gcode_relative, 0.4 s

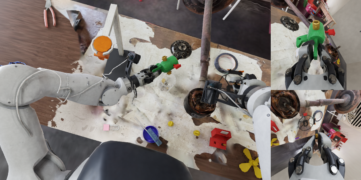R 445 -282 351, 58 -5 -81, 81 14 57, 7. L 494 -26 189, 67 -73 -13, -46 -54 71, 9. Camera 203 4 833, 27 7 -96, 26 -97 0

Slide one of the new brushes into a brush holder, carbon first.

T1 G91 G1 X14.6 Y32.9 Z7.9 A7.6 B3.7 C-13.7 S0.0
T2 G91 G1 X-9.7 Y-10.5 Z8.5 A11.7 B-10.8 C-0.5 S0.0
